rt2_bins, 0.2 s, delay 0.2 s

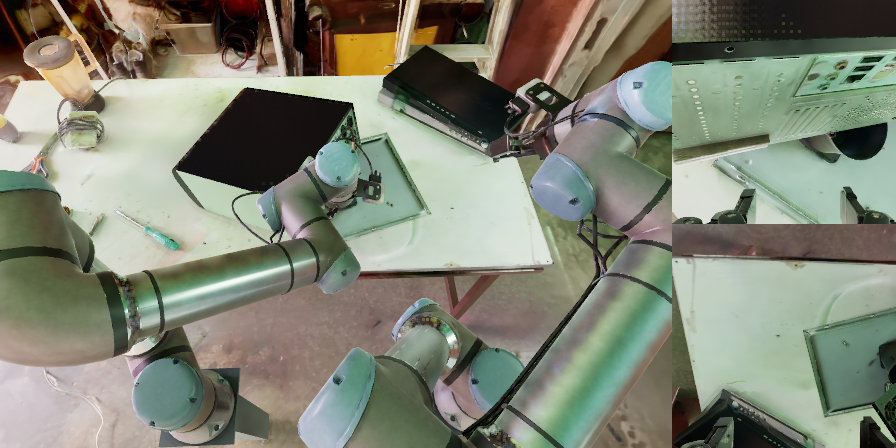R 373 -357 411, 47 3 -88, -3 100 2, 87. L 427 -23 174, 34 -3 -94, 74 -60 29, 61. Camera -107 9 995, 50 -2 -86, -3 -100 1

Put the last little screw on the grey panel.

0 128 128 128 128 128 128 1 112 153 150 131 122 126 77
